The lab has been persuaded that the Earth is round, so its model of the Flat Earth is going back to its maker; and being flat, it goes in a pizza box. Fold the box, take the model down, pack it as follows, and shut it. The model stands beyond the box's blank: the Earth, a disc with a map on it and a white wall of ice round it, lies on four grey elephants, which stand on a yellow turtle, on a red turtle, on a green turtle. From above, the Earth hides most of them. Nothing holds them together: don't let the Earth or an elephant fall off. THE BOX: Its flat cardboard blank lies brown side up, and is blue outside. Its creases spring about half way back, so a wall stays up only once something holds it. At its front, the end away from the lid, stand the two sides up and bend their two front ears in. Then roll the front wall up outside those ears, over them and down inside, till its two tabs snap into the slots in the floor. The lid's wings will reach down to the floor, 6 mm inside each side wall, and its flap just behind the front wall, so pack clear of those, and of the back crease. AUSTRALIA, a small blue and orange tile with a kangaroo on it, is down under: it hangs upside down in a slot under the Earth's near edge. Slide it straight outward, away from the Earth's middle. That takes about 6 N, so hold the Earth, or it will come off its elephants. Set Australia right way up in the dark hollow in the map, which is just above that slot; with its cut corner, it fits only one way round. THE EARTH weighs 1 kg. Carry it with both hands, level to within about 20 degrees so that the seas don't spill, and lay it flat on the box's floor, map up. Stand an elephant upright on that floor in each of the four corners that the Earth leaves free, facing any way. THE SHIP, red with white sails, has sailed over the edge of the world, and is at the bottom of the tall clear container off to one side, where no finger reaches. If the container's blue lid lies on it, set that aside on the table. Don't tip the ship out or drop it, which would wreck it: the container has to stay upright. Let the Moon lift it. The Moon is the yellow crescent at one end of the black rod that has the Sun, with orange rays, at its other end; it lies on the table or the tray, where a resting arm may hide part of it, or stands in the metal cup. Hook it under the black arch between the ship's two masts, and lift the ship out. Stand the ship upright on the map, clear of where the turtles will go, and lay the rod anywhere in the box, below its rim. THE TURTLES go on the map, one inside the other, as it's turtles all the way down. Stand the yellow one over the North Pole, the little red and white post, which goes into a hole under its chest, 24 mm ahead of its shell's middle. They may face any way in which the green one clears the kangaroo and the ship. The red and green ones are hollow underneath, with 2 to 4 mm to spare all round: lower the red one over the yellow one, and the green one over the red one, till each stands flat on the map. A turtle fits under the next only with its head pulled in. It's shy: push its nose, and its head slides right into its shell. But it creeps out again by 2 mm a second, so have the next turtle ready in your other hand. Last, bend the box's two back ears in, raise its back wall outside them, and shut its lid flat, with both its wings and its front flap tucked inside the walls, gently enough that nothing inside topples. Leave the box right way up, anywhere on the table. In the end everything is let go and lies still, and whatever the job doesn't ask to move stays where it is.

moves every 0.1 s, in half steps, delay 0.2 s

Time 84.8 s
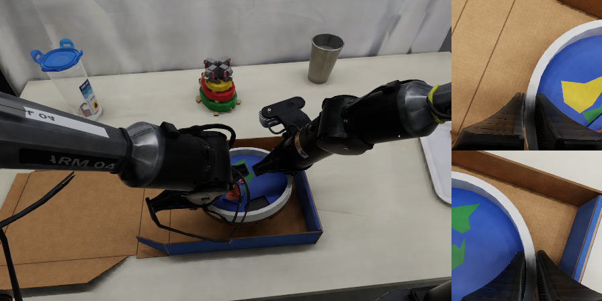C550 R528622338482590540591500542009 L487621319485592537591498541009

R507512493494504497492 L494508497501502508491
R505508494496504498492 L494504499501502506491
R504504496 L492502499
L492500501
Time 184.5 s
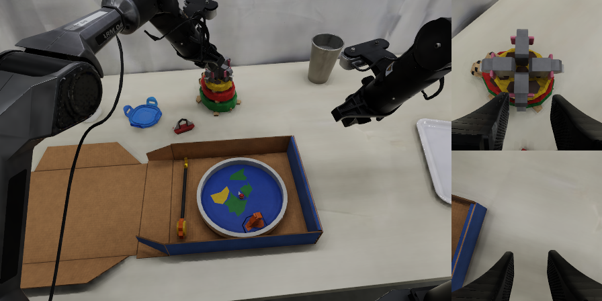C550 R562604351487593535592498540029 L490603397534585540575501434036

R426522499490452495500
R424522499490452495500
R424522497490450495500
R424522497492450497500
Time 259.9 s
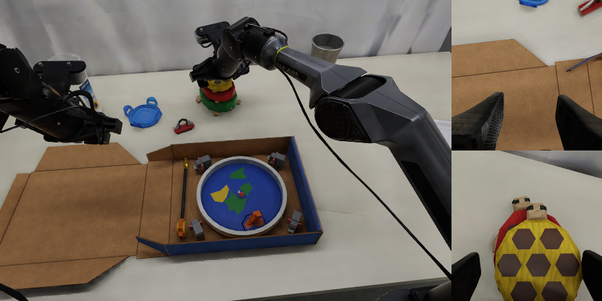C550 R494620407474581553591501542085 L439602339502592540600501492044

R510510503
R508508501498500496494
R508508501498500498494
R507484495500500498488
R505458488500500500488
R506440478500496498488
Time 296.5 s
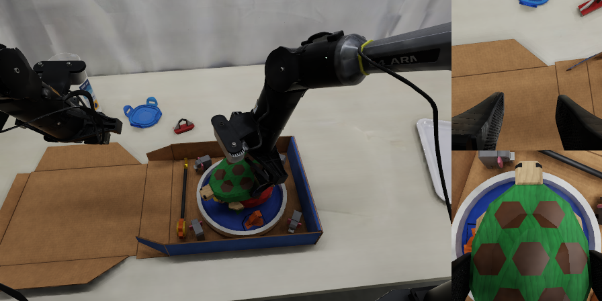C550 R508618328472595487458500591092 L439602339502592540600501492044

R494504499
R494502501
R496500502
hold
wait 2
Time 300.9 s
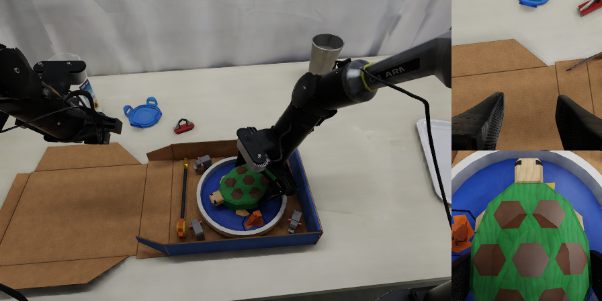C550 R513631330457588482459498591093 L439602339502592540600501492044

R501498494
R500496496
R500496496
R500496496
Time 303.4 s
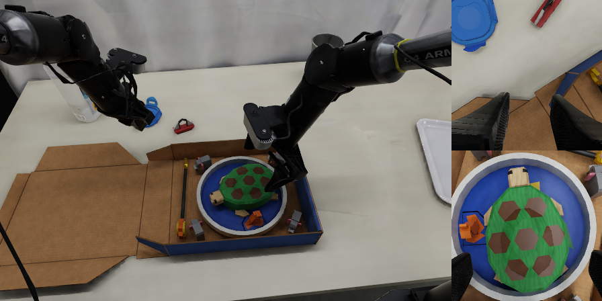C550 R518618332459590488473501596099 L454612358513596524584502446034

R556490521499548490500 L556530549496546498495
R556490523501548490500 L556530549498546498495
R554490523503548492500 L556528547500548496495
R554490523503548492500 L556528549502548496500
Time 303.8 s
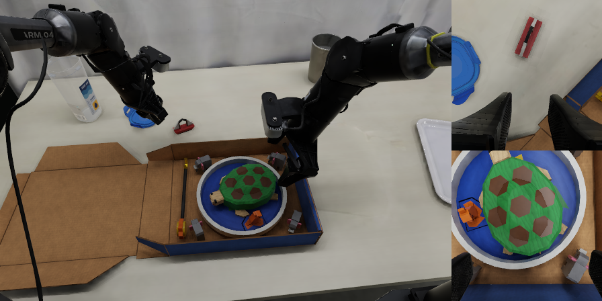C550 R526616334464593495498505600099 L461617368519596519568501427030

R554490523503548494500 L554526545502544496500
R554490523502546496500 L551524541502542496500
R552490523502546496500 L536516521500528496500
R552490523504546496500 L522508504498516496500
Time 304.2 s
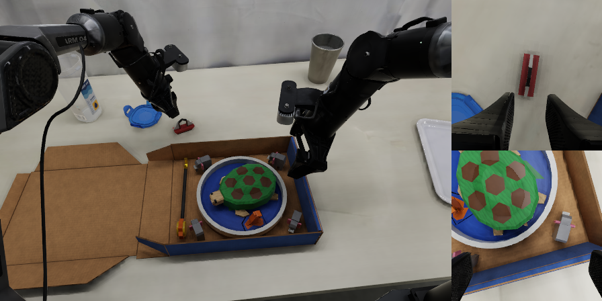C550 R536613337468595505526504596099 L470622379525596516546502411027

R552488525504548496500 L512502495498506498500
R554488525506550499500 L509500495
R554488525506550499500 L509500495
R554488523506548501500 L509500495
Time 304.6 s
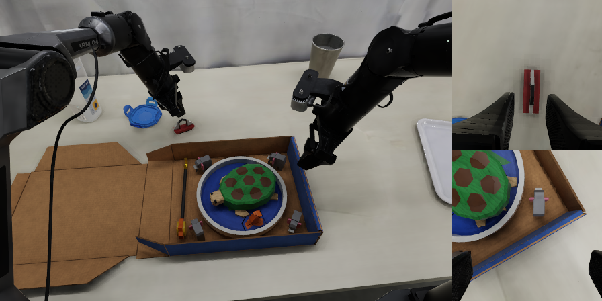C550 R543610340472595513550503587099 L472623380527595514541502409027

R552488523506546501500 L509500495
R552488523508546501500 L504500496
R550488523508546503500
R552488523508546503500
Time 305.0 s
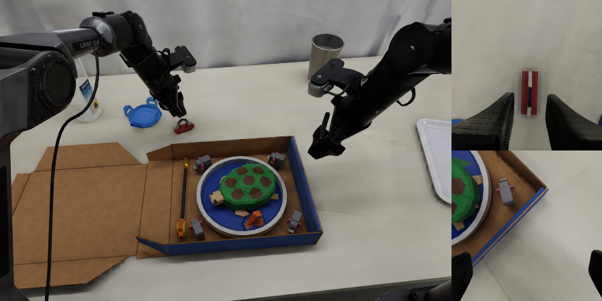C550 R550608343477595521568501573099 L472623379527595514540502409027

R552488523510546503500
R552488523510548503500
R537492517508534503500
R533492517508530503500
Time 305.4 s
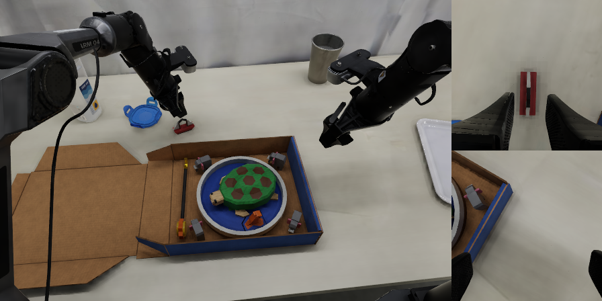C550 R558606346482594529584500554099 L473623379528595514540501408027

R531492515508526503500
R533492515508526503500
R525496512508520503500
R521496512506516503500
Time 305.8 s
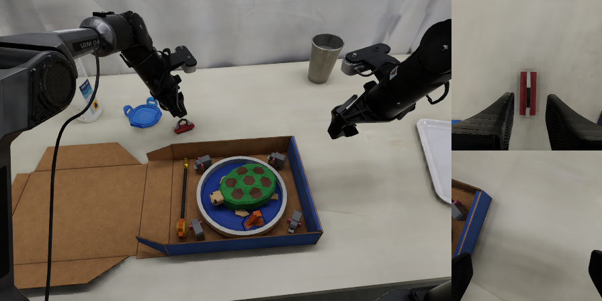C550 R564604348487593534593500537099 L473623379528595513540501408027

R519496512506516503500
R521496512506516503500
R521494512508516503500
R521494514508516503500
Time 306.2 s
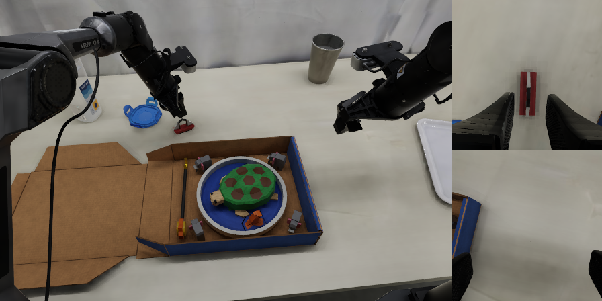C550 R567603348489593536595500530099 L473623379528595513540501408027

R517496512508514501500
R511498509506510501500
R507500507504506500500
R503500506
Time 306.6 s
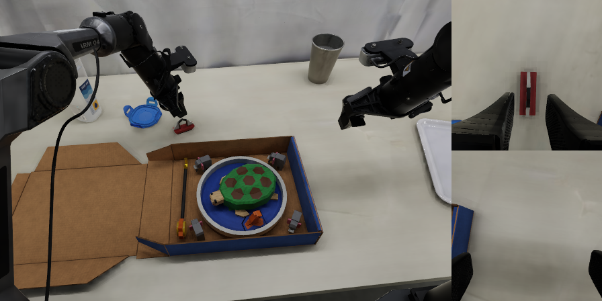C550 R569602349491592538598501522099 L473623379528595513540501408027

R503500506
R503500506
R503500506
R502502504
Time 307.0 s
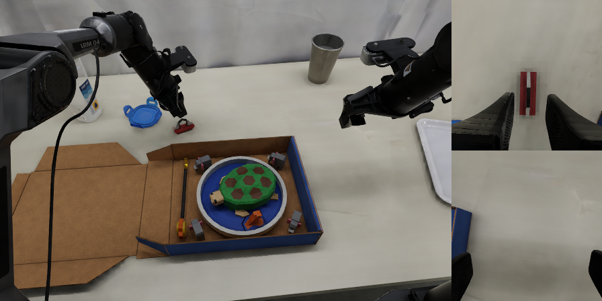C550 R570602350491592539598501520099 L473623379528595513540501408027

hold
hold
hold
hold
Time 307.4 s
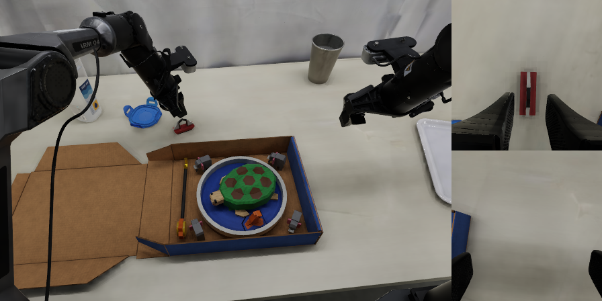C550 R570602350491591540598500520099 L473623379528595513540501408027

L500512500
L502526500
L502536498
L502542498
L502538502
L502530504
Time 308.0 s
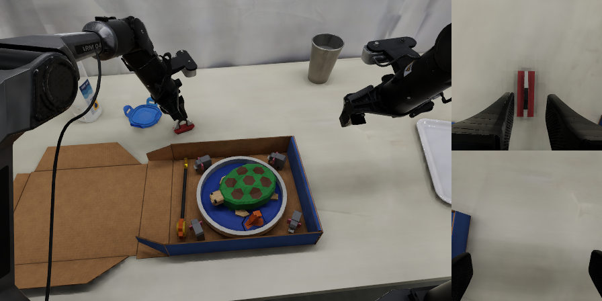C550 R570602350491591540598500520099 L473627378528595512540500408027

L502526504
L502524504
L502518502
L502512502
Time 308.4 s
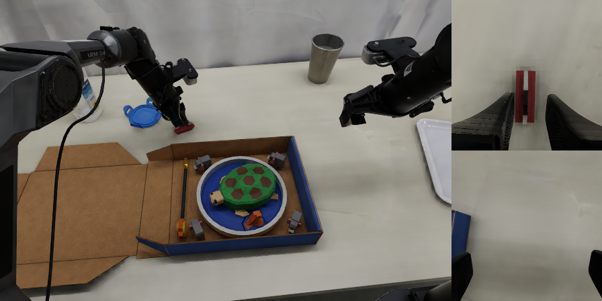C550 R570602350491591540598500520099 L473631378528595512540500408027

L502506502
L502504502
L502504502
L502504502
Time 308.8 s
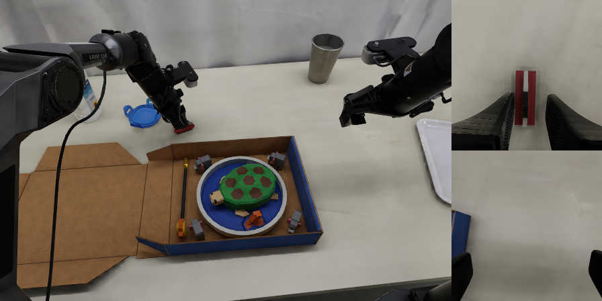C550 R570602350491591540598500520099 L473633378528595512540500408027

L502504502500500500473
L502502500500500500473
L502502500500500500487
hold
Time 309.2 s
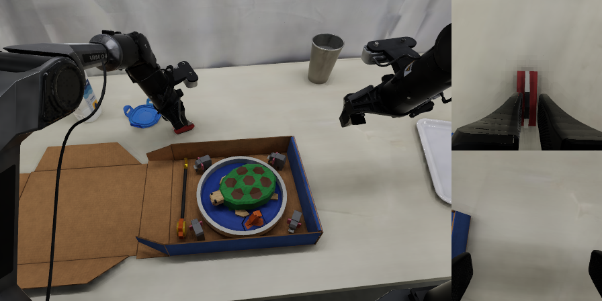C550 R570602350491591540598500520099 L472633379528595513540501408009

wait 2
L502474500
L500452498
L503434490500496500497
L505420484500492500497
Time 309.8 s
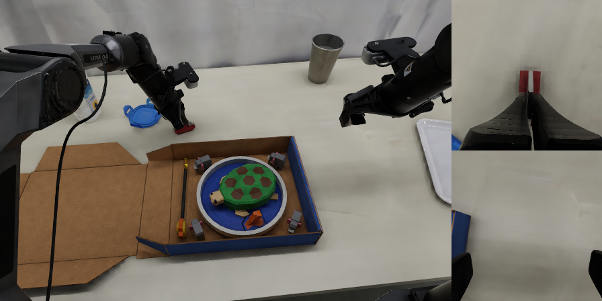C550 R570602350491591540598500520099 L473633379528595513540500408004

L511428471502486500497
L514446455500480500497
L515460447498478502497
L514462451500474502497
